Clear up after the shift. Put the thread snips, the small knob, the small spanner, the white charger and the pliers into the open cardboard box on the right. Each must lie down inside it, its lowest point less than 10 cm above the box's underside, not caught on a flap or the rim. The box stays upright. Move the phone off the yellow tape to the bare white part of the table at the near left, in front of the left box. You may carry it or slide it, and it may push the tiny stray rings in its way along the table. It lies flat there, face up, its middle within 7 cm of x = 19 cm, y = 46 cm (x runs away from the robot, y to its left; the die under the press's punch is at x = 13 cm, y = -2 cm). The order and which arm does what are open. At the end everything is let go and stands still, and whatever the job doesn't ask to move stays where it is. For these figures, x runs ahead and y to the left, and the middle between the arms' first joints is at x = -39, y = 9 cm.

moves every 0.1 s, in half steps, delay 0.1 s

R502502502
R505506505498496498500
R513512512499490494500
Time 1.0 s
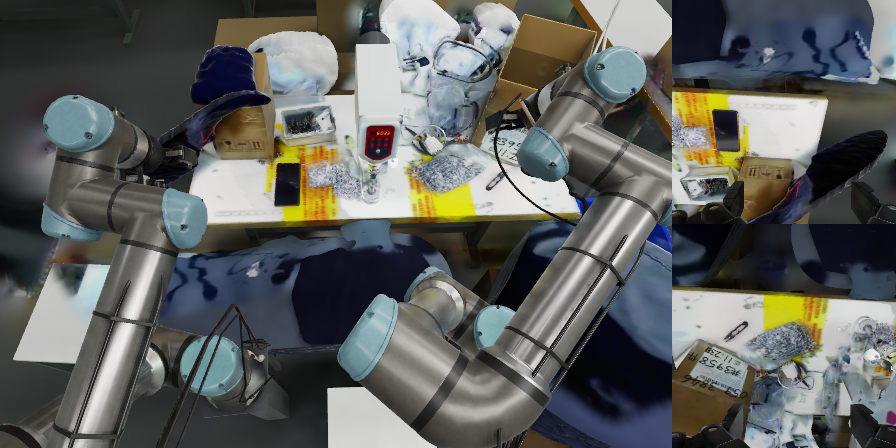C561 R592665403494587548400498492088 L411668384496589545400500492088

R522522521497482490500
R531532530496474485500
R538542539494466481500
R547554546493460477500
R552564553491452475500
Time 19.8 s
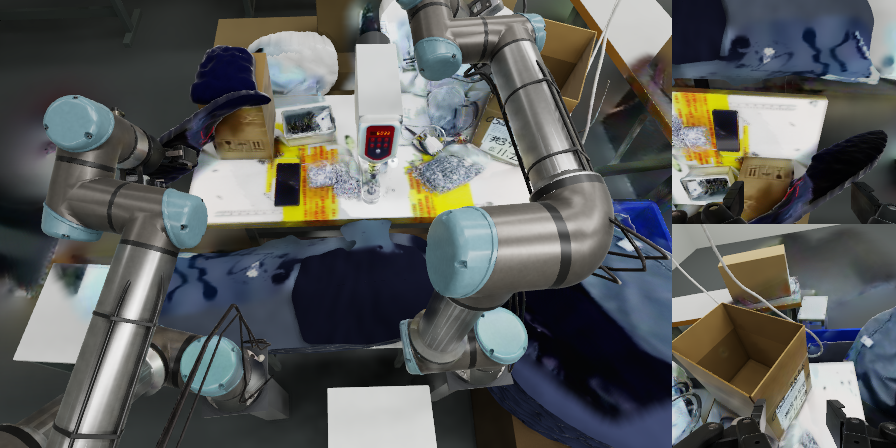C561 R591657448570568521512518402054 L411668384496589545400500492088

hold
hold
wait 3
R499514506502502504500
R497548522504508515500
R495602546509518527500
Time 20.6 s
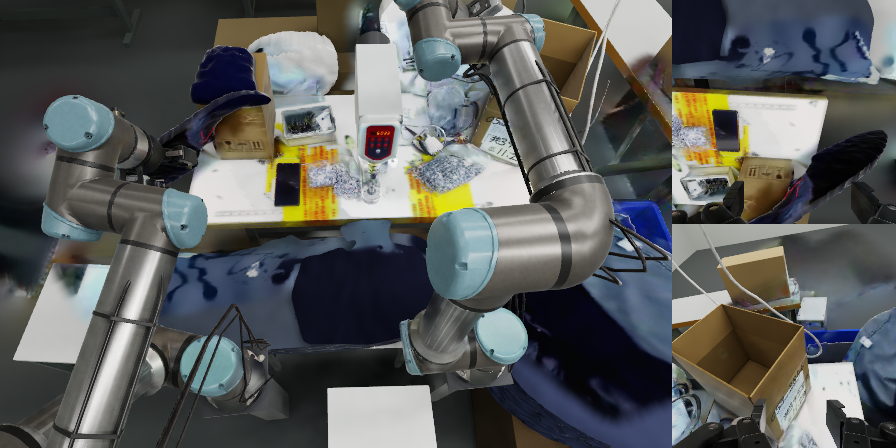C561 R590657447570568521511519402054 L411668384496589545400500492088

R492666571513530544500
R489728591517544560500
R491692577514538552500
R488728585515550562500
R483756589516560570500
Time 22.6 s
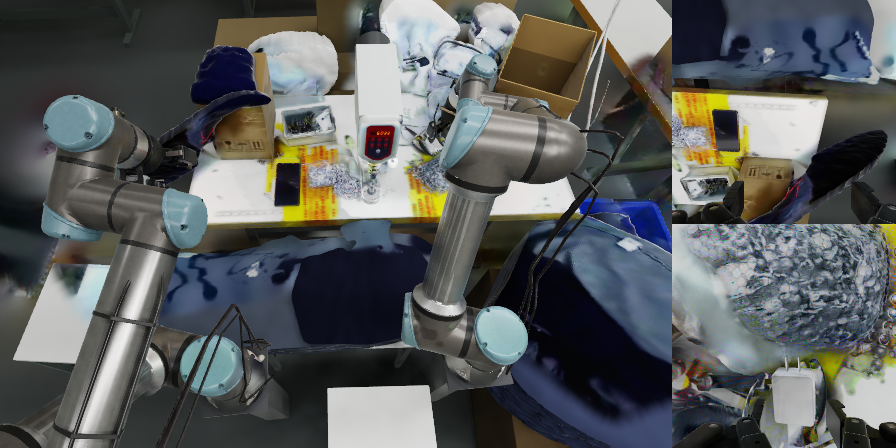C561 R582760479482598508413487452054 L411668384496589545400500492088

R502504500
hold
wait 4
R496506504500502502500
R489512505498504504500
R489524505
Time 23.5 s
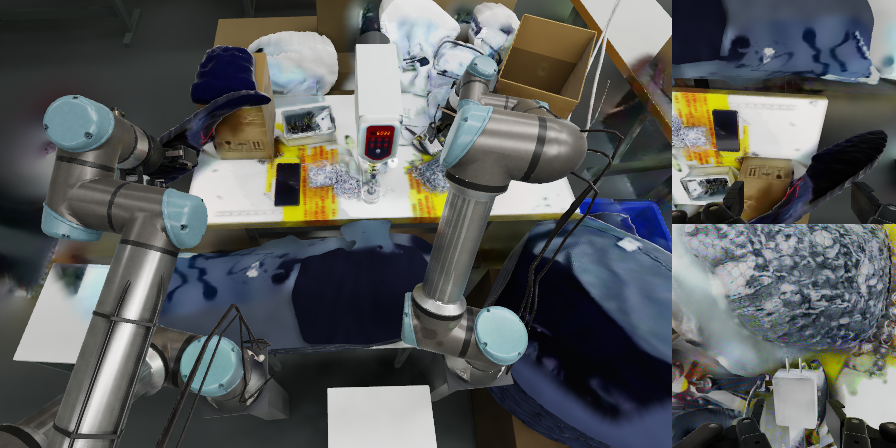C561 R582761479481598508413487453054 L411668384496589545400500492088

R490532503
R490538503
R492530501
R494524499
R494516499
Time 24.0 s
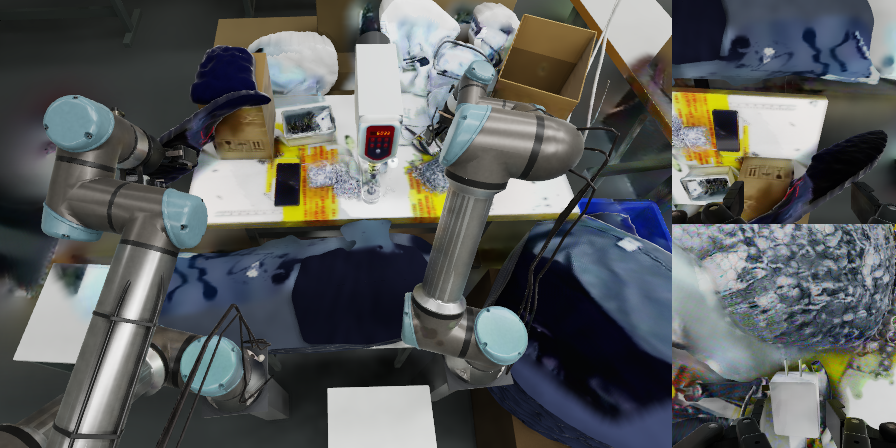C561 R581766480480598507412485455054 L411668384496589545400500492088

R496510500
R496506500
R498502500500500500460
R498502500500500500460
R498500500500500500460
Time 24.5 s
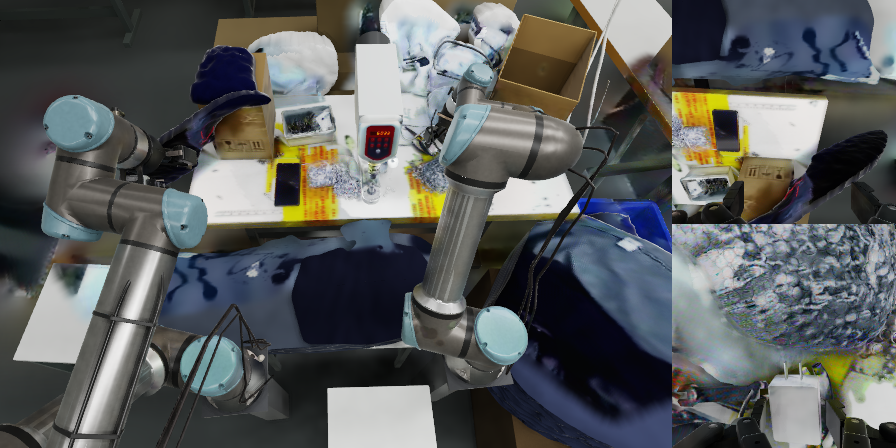C561 R581767480480598507412485455054 L411668384496589545400500492088

hold
R498500498500500500460
R500500498500500500460
R500494500500500500460
R502488500
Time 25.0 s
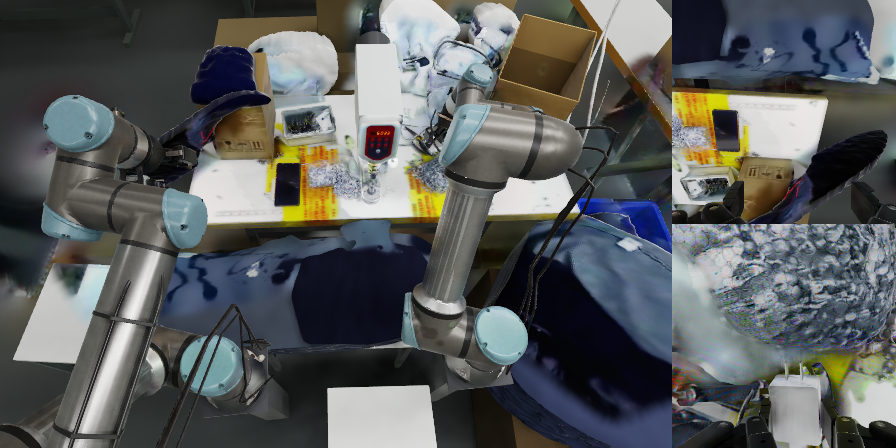C561 R581767480480598507412485455043 L411668384496589545400500492088

R502478502
R504468502
R508432501502502500490
R510402497
R514366488506508499490
R517338478508514499490
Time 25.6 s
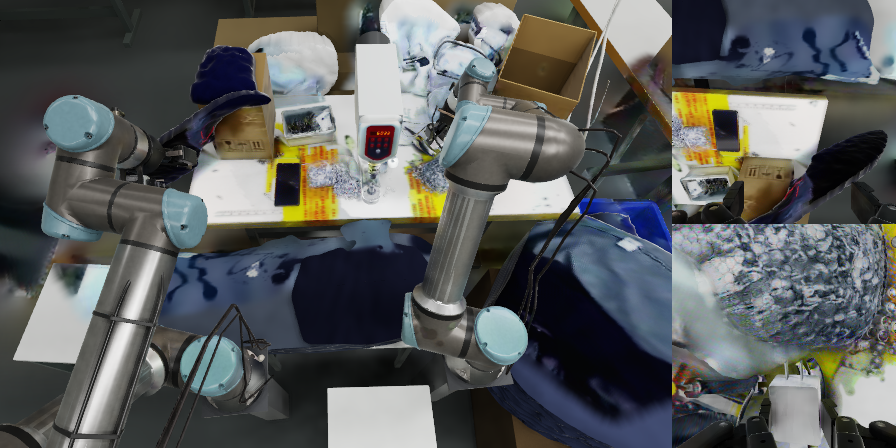C561 R581761479480598507412485455043 L411668384496589545400500492088

R518320468510520499490
R515358472508516499490
R516354466508518499490
R516348464508520499490
R517332458510522499490
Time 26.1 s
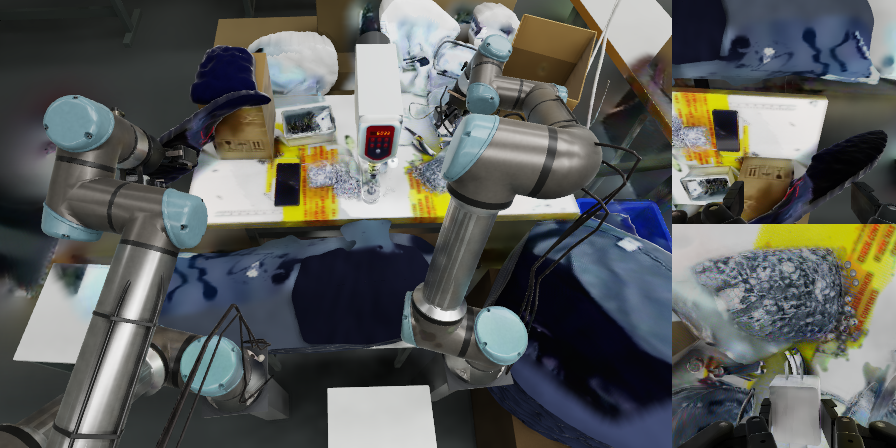C561 R583738475481597513409487462043 L411668384496589545400500492088

R522318454512524499490
R516358464510520499490
R520354464510520499490
R540356470510520499490
R561344475510522499490
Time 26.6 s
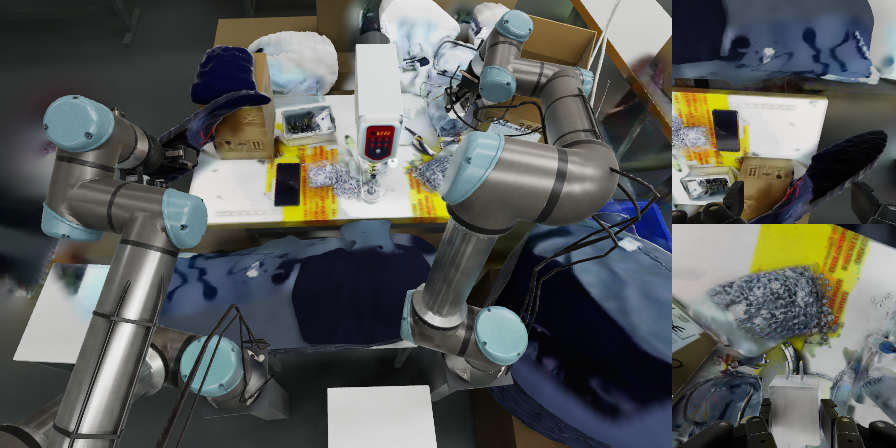C561 R585715470483597520405489471043 L411668384496589545400500492088

R594346489510522497490
R581382494508518499490
R600390504508516499490
R618398510508516499490
R637394516508516499490
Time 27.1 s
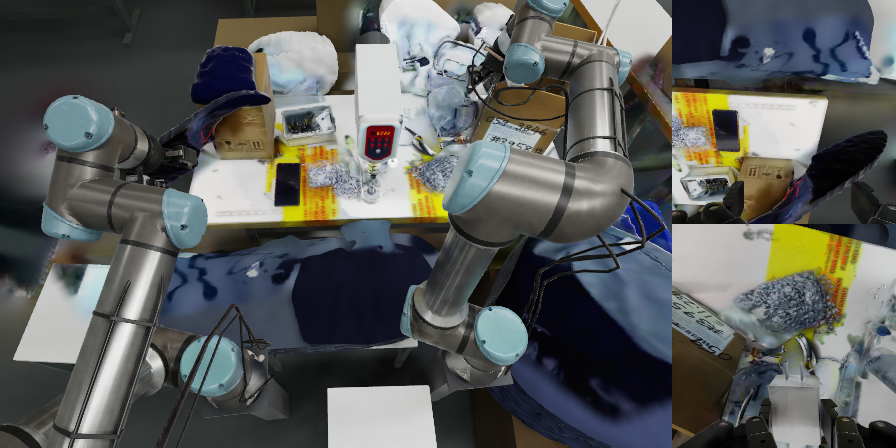C561 R597696468486596525402491481043 L411668384496589545400500492088

R613416513506512499490
R621416516506512499490
R629414517506514499490
R641406519508514499490
R649400520508516499490
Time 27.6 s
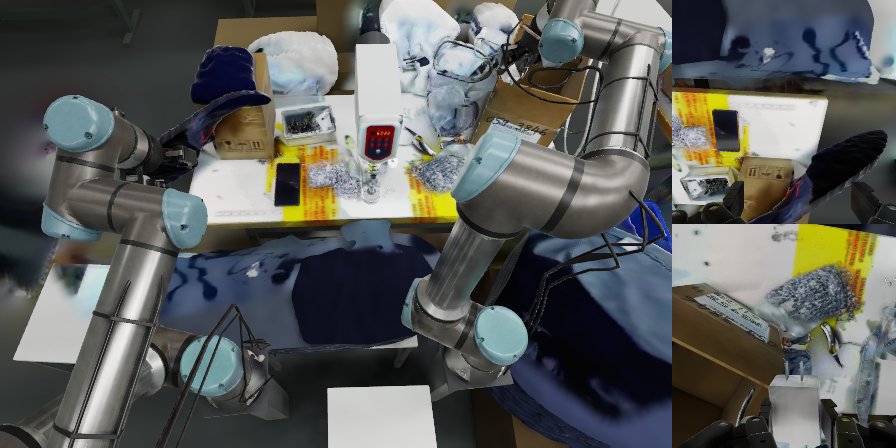C561 R615682470488595530401492488043 L411668384496589545400500492088

R617422516506512499490
R599432514506510499490
R585442510504508498490
R562458507504506500490
R542470505
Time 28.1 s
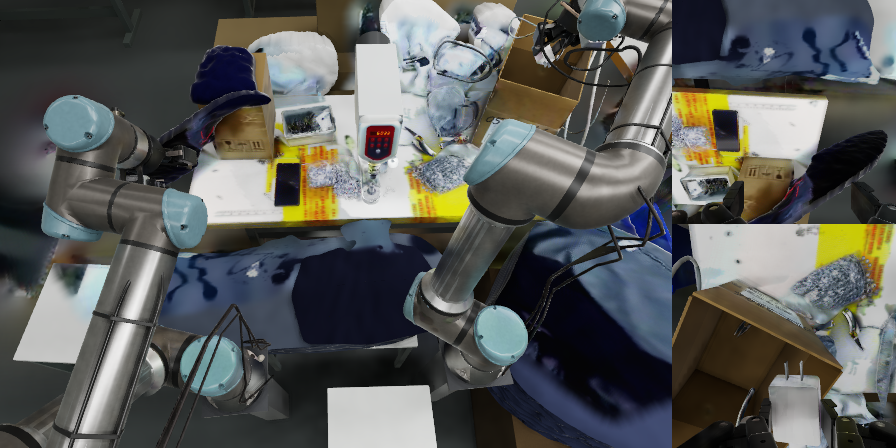C561 R632671473491594533400492494043 L411668384496589545400500492088

R524482503
R514488502
R508492501
R506494499
R504496498
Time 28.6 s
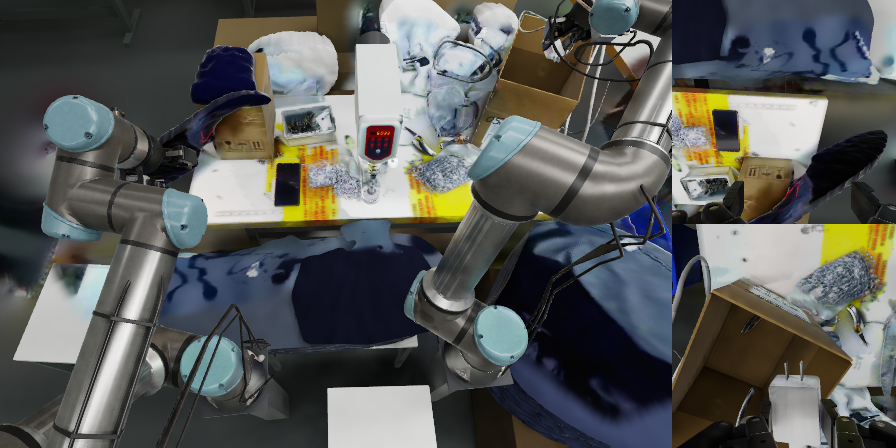C561 R636668473491593534400492495043 L411668384496589545400500492088

hold
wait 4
R500514504496504502490
R506548517487512507490
R514604532476524513490
R523668547461540520490
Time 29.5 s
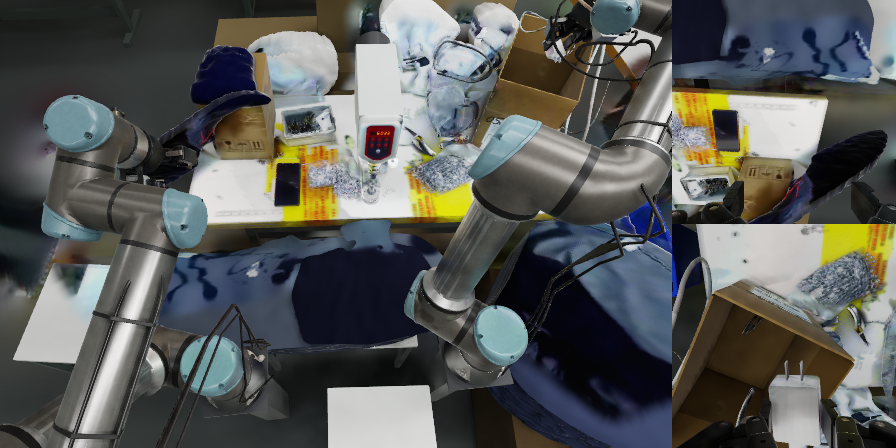C561 R637670474491594533400491497043 L411668384496589545400500492088

R527732558449554524490
R521696547455546519490
R517734544447552520490
R512764538440558517490
R507716527450546512490
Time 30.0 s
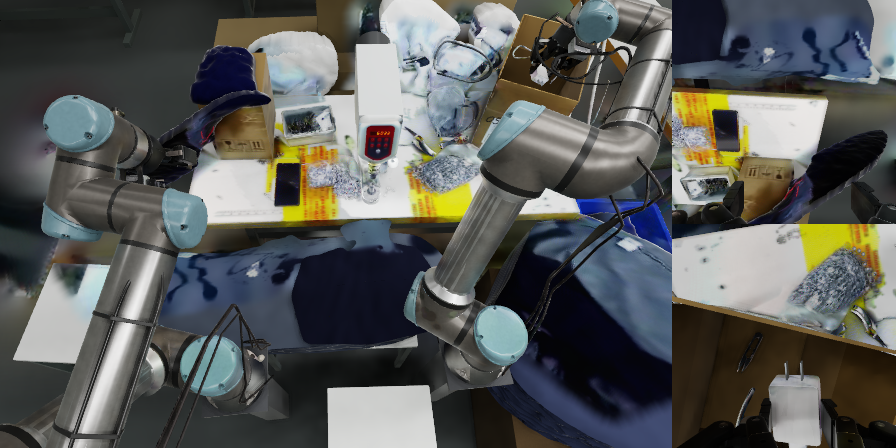C561 R641699481486598514404483523043 L411668384496589545400500492088

R502744520444552512490
R495752511441552507490
R493702505453542505490
R488704499453542503490
R487684492458536499490
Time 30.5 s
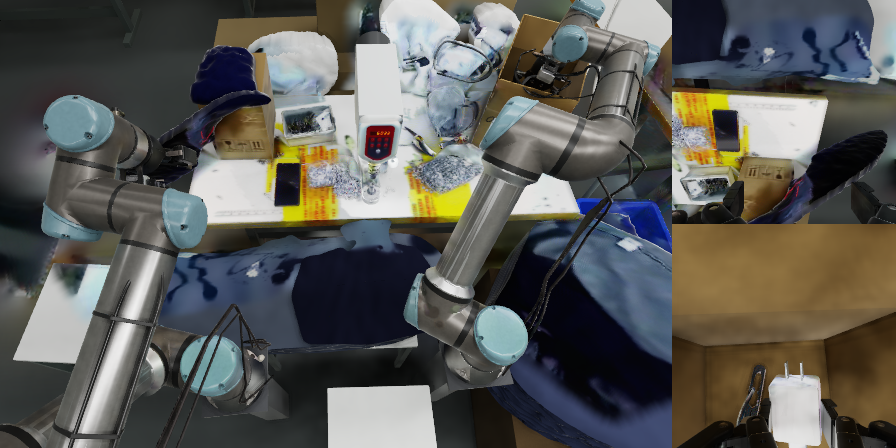C561 R641734484481598490415488552043 L411668384496589545400500492088

R487652492464530498490
R489608493474520499490
R493568495484512498490
R496536498492506499490
R498520498
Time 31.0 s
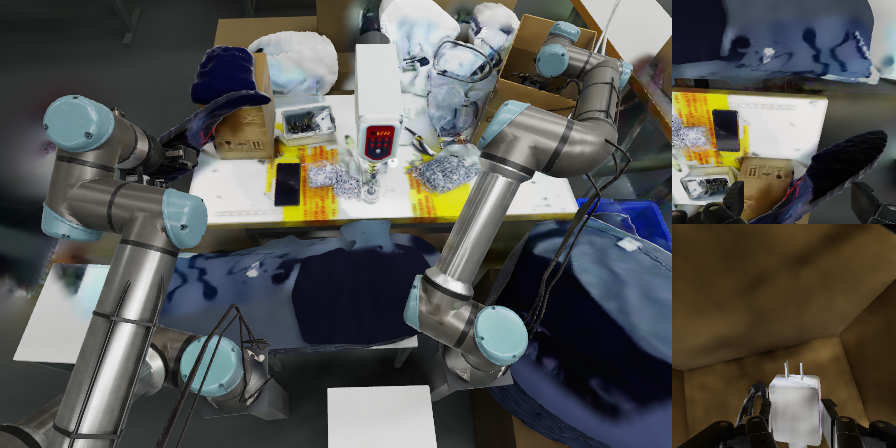C561 R640754483479595477423498564043 L411668384496589545400500492088

R498510500
R498506500
R498504500
hold
hold
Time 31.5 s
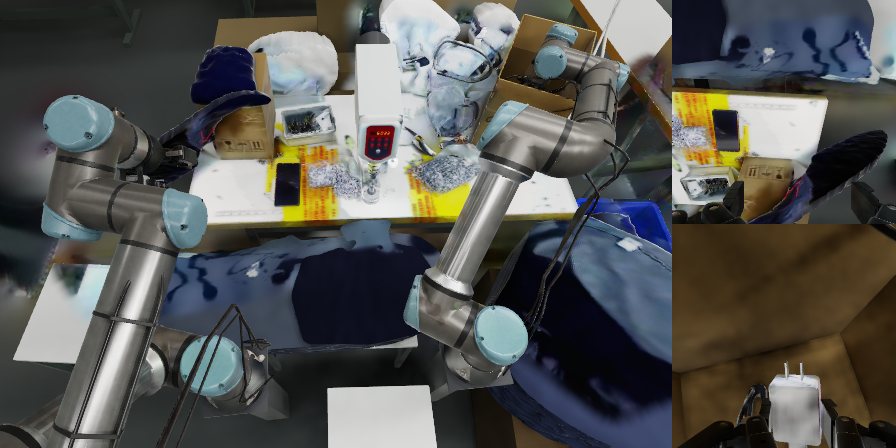C561 R639756483479595476424499565043 L411668384496589545400500492088

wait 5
R500498500500500500514
R500500500500500500514
R500500500500500500514
R500498500500500500514
R502472502502494498511
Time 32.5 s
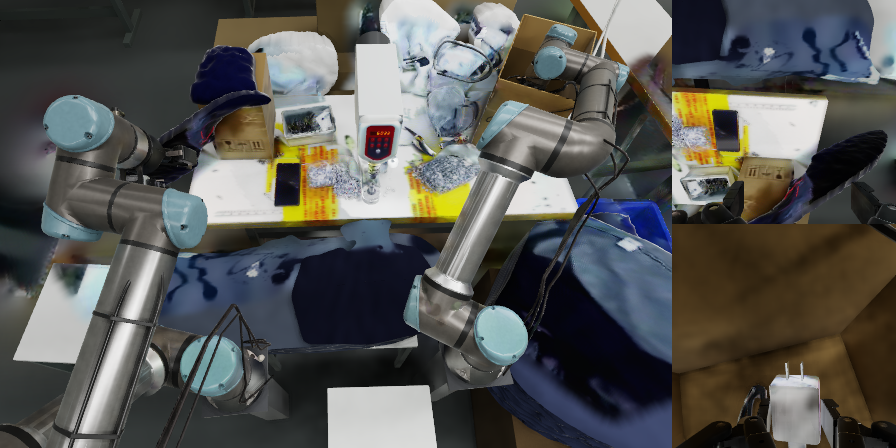C561 R639756483479595476424499565051 L411668384496589545400500492088

R504444504506488497500
R507398505513480495488
R509360507519474494488
R508336503521470494488
R506320501521470494490
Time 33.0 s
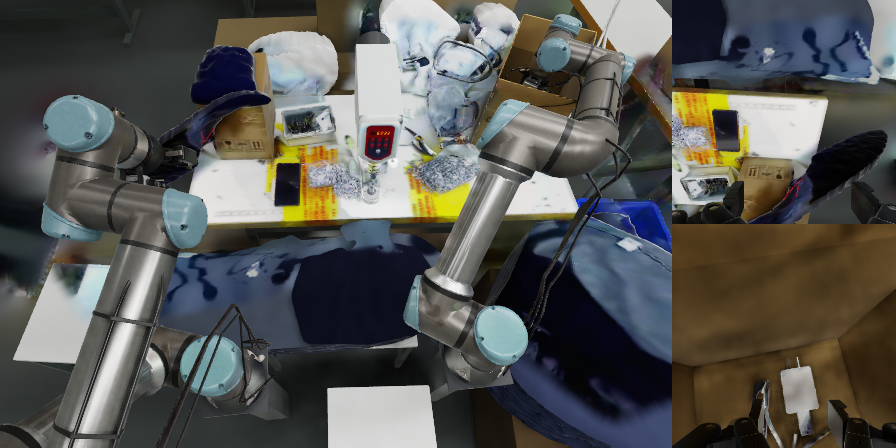C561 R640746483482596479419498559051 L411668384496589545400500492088

R502358498515476496500
R499354492513480495500
R495350487511482495500
R486336478511484495500
R479324471510484497500
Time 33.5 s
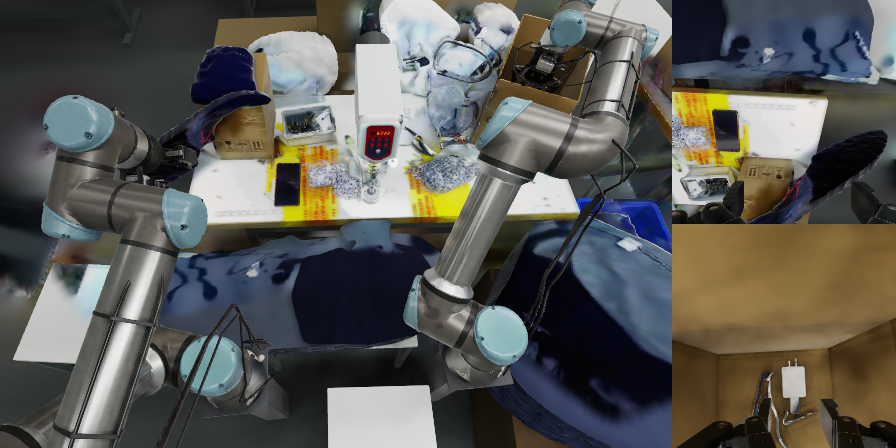C561 R640723483486598484413495548044 L411668384496589545400500492088

R481362476508488497500
R459368473512484497500
R439370473515478496500
R409374473521468492500
R382378472525460491500
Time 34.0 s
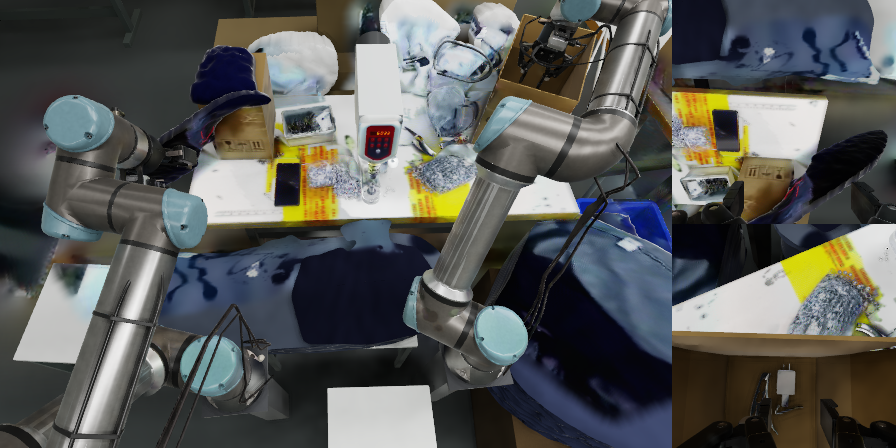C561 R635701479489599489409494540044 L411668384496589545400500492088

R364384474529454489500
R391414481525462493500
R386416480525460493500
R383418482527460493500
R373414481529458491500
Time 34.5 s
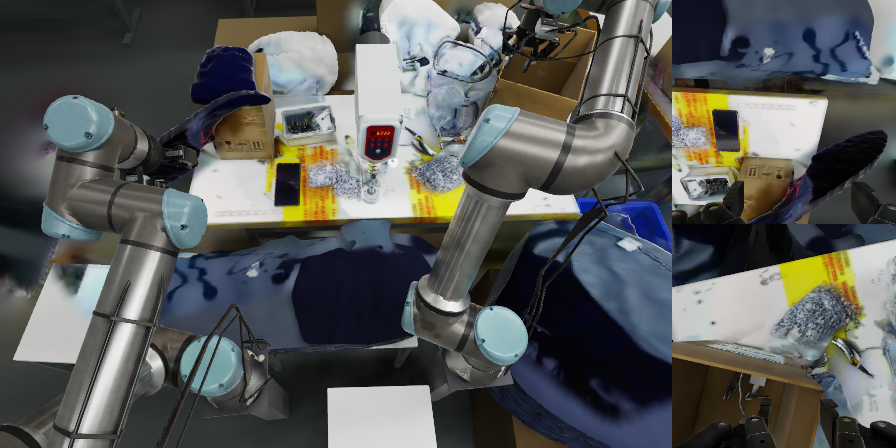C561 R618685476495600501402495520044 L411668384496589545400500492088

R383422482527460491500
R395430486523464493500
R427452489517474496500
R453468492510484497500
R474482497506492499500
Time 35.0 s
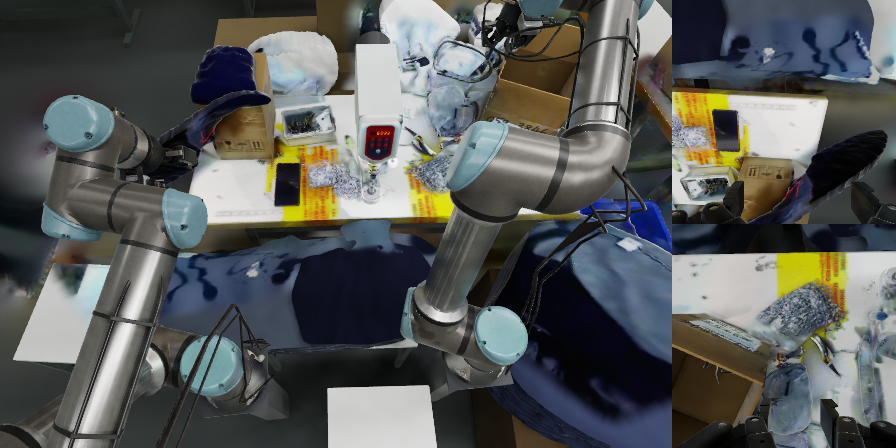C561 R602675473497599513400497500044 L411668384496589545400500492088

R486492498
R494496499
hold
hold
hold
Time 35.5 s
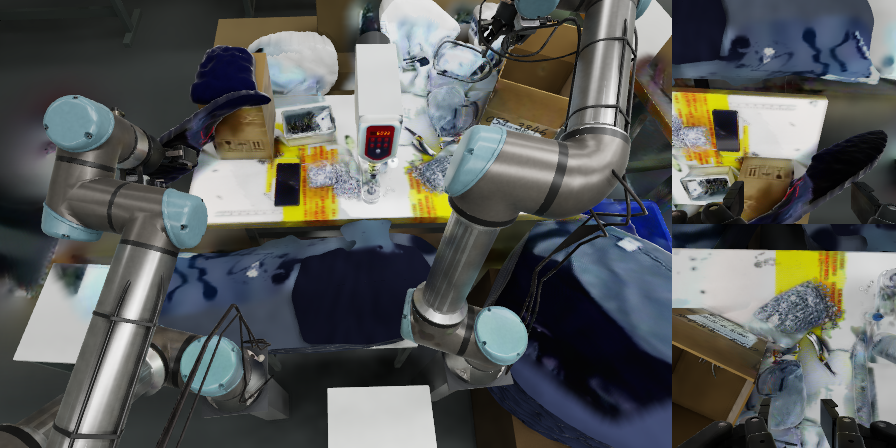C561 R600673473497599514400497497044 L411668384496589545400500492088

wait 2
R499512506500498500500
R493548521500492500500
R485602543500484500500
R470666563500476500500
R455728575500468498500
R461694560500472498500
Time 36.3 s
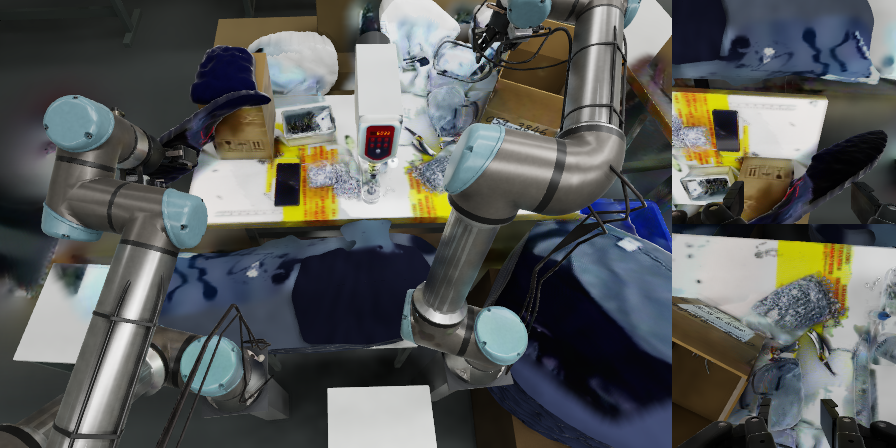C561 R598683477496599515400498492044 L411668384496589545400500492088

R447730556500468498500
R435760543502462498500
R444714530502470500500
R432742516502464500500
R424754497502462500500
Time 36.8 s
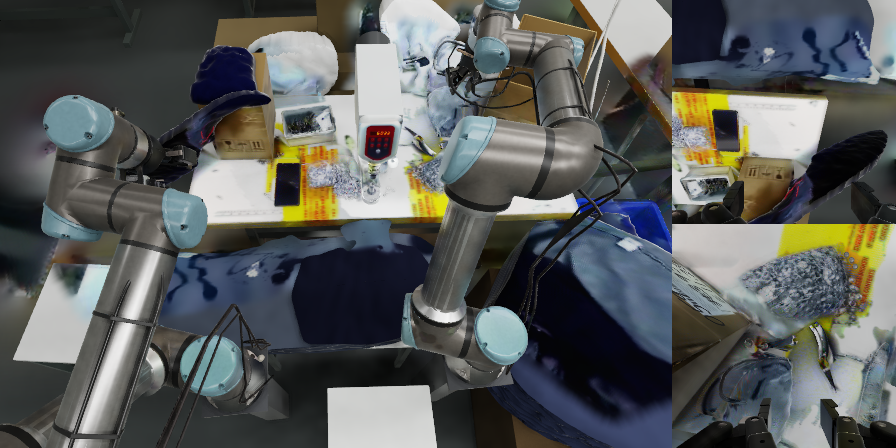C561 R590717486495599515403499475044 L411668384496589545400500492088

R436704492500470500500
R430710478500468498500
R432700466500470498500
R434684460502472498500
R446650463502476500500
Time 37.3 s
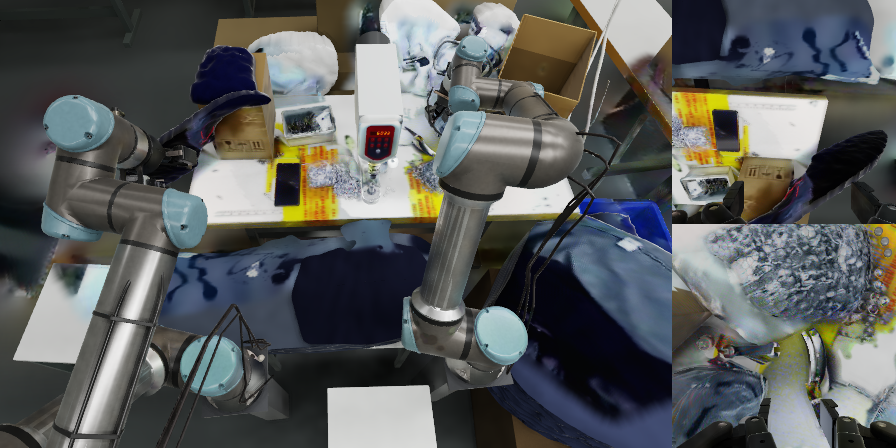C561 R580750484493599515409499458044 L411668384496589545400500492088

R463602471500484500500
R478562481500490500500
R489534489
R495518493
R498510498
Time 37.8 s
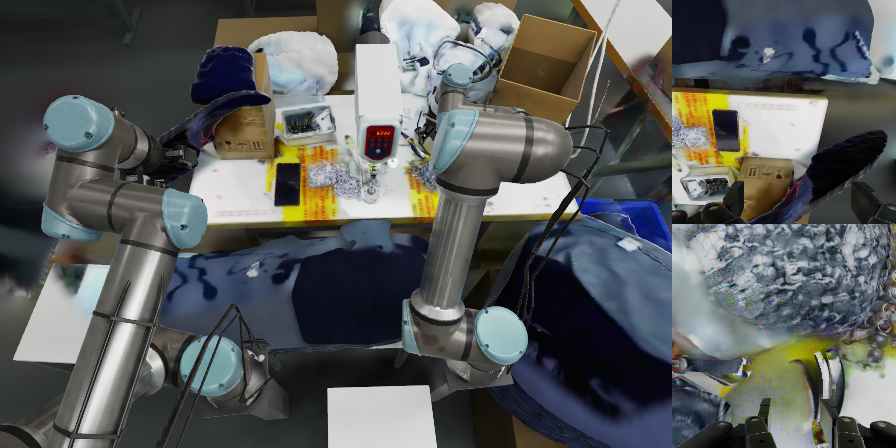C561 R574764480492599515413500451044 L411668384496589545400500492088

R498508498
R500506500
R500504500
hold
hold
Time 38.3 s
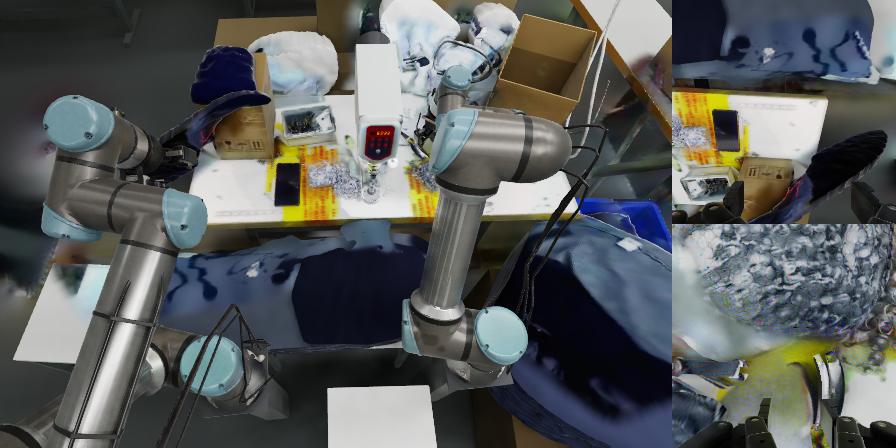C561 R574766480492599515413500451044 L411668384496589545400500492088

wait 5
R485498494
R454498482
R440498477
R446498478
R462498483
